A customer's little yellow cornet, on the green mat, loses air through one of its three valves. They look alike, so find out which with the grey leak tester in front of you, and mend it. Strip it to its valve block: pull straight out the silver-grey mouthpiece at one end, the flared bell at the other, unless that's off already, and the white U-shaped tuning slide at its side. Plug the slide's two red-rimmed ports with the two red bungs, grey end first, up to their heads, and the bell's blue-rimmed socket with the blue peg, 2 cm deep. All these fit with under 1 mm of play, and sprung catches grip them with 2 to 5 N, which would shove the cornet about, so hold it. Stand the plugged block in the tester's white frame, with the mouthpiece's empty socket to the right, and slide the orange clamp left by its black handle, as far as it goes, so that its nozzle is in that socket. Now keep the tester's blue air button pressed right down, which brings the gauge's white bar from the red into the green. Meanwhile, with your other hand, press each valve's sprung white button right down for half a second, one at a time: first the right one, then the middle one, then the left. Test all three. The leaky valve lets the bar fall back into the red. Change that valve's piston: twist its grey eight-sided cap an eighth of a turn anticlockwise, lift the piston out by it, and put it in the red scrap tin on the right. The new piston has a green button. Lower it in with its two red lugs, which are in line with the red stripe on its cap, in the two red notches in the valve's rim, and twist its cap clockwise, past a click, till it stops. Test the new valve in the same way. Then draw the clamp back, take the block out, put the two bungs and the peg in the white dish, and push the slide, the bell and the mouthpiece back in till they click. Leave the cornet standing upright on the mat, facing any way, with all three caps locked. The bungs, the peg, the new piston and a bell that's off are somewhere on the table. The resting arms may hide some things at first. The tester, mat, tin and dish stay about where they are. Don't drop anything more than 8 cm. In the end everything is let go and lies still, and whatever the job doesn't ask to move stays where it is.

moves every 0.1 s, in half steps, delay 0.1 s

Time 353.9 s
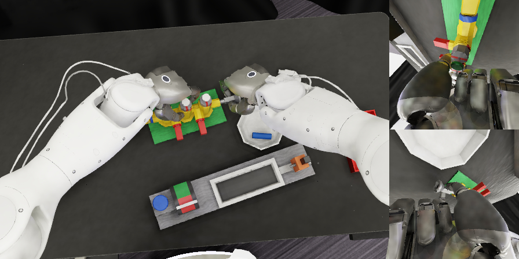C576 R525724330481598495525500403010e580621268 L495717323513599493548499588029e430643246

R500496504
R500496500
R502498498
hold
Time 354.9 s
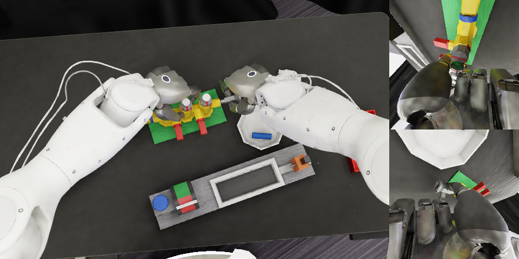C576 R525724330481598494525499403010e580621268 L495716323514599493548499587029e430643246

R490500497
R490498497
R492498497
R490500497
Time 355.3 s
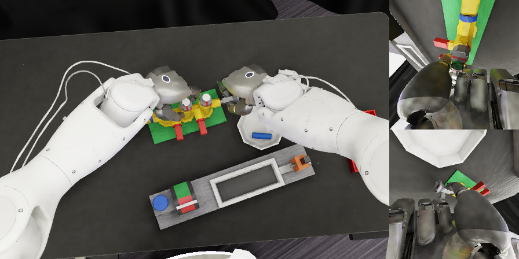C576 R524724330481598495525499403010e580620268 L495716323514599493548499587029e430642246

R490500497
R490498497500498502493
R490498497
R490500497
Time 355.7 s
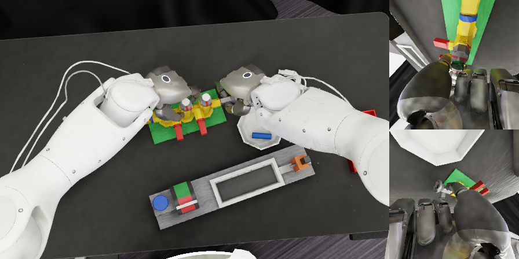C576 R522723329481598494526500403010e579620269 L495716323514599493548499587029e430642246

R490500497
R488498495
R486498495
R486498495500498504493
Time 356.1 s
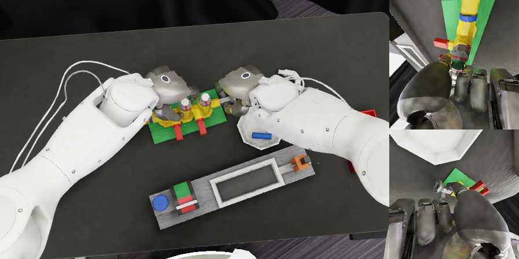C576 R522724329481598495525500403010e579620269 L495717323513599493548500588029e430642246

R500500500500500500493
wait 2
R496500498
R496500498
R494500497500494502493
R490500497500490502493
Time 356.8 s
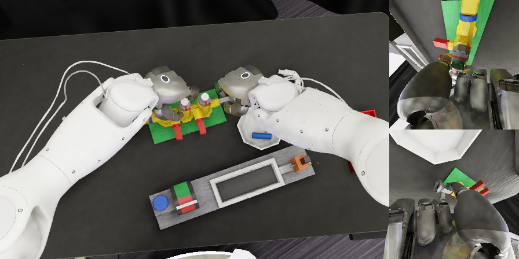C576 R522723330481598495526500403010e578620269 L495717323513599493548500588029e430642246

R488500497500488500493
R488500495500490500493
R489500493500504502493
R489498493498514502493
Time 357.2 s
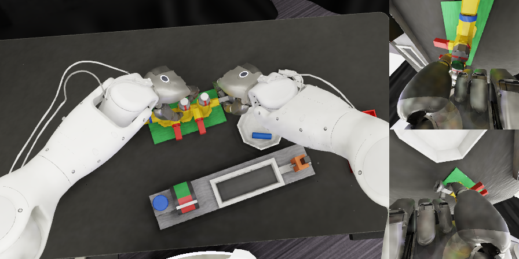C576 R521724330482598495528500404010e578621269 L494717323513599493548500588029e430642246

R491498493498514502493 L504498500
R490498495500514504493 L504498500
R488498497500500504493 L506498501
R488496497500486502493 L506498501
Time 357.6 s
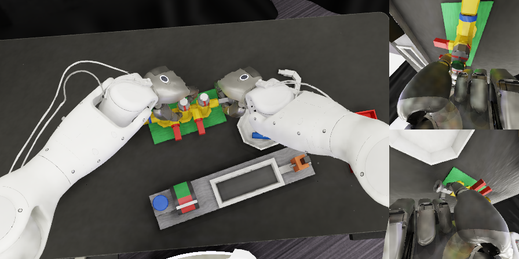C576 R521724329482598496520500402010e578620269 L494717323513599493548500588029e430642246

R488496495500488502493 L506498501
R488498495 L506498501
R488498495 L506498499
R490498495 L506498499
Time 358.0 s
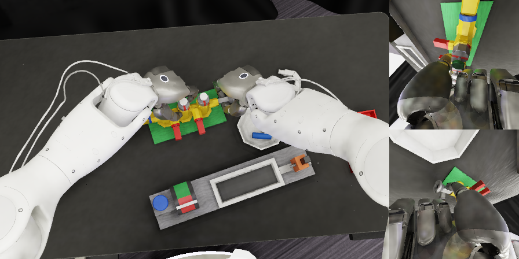C576 R521724330482598496523500403010e578621269 L494717324513599493548500588029e430643246

R490498495 L506498499
R488498495 L506498499
R488498495 L506498499
R490498495 L506498499
R496500498500498502515 L506498499
R502500500500500502515 L506498499
R500500500500500502510 L506498499
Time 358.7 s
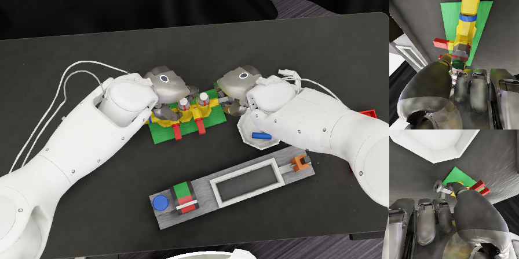C576 R521724330481598495524500403014e578620269 L495717324513599493548499588029e430643246

R502500500
R508478501
R514458505
R515452507500500498509
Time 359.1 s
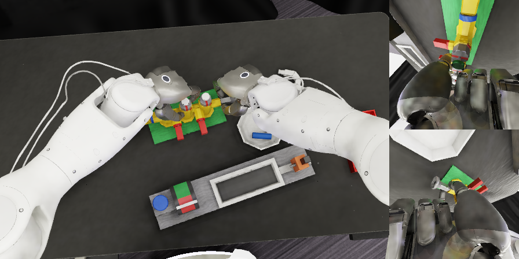C576 R522719330481598495524500403020e580617268 L495717323514599493548499588029e431643246

R516452503500500498509
R510474503
R504496502
hold
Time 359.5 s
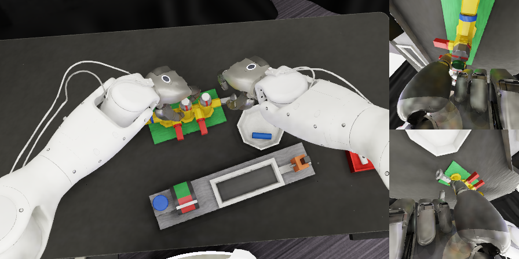C576 R524713330481598495524500403027e582611267 L495717323514599493548499588029e431643246

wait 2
R502492502500508502500e500492498
R505472507502524502500e500472496
R513454509502540500500e499452492
R526452502500548500500e499442490
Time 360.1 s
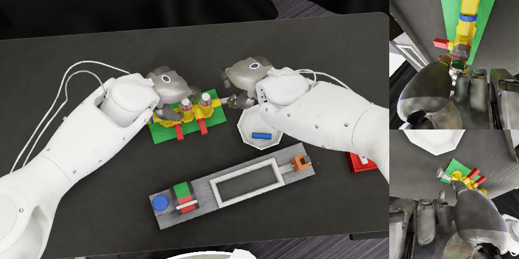C576 R525708331480598499506500400027e582607267 L495717323514599493548499588029e431643246

R533458493498546498500e499446488
R525474492498530496500e501466490
R510490497500510498500e500488496
hold
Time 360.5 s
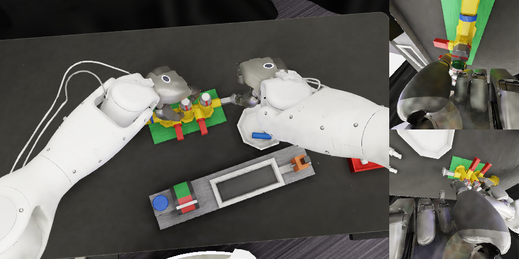C576 R530702330482598503484500401027e582599265 L495717323514599493548499588029e430642246

hold
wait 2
L500470500
L500440500
L498460504
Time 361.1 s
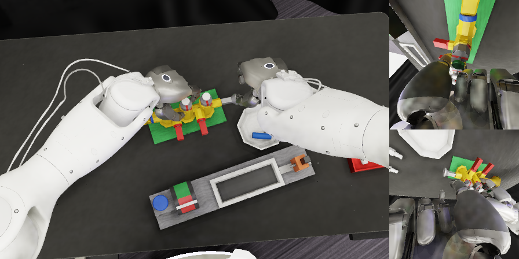C576 R531702330482598503483500401027e582599265 L496710323514599493549499587029e429641246

L498492502
hold
hold
L504498500500498498490e500498500
L516494501502496496490e502490504
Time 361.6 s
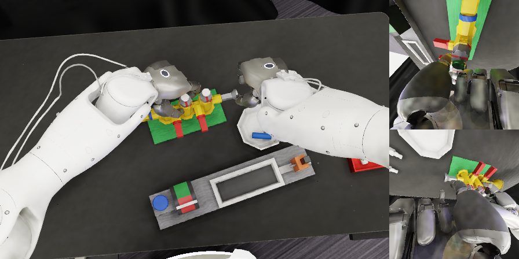C576 R531702330482598503483500401027e582599265 L496709323514599493548499588029e428638247

L530488503505494494490e505480510
L536486501505490494490e507470513
L534490501505484494490e507464515
L524494500503478494490e509458515
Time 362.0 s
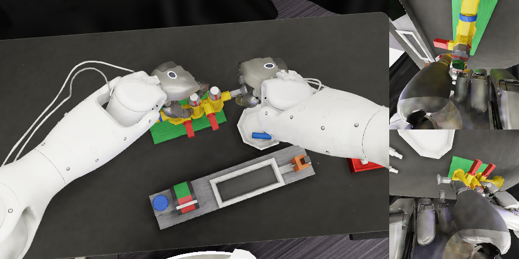C576 R531702330482598503483500401027e582599265 L502707323519598498540494592029e429633249

L508502497500474496490e509456515
L490508497498468500490e507454513
L472514500496466504490e509456511
L458516500495466508490e507460509
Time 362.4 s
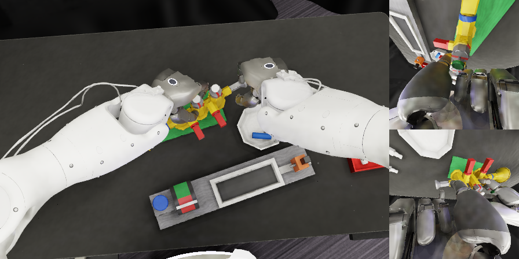C576 R531702330482598503483500401027e582599265 L500709322520598500517496599029e430624252

L452516498497468508490e506464505
L456512498497474506490e504472504
L472506500500484504490e502484502
L492500501e502494500
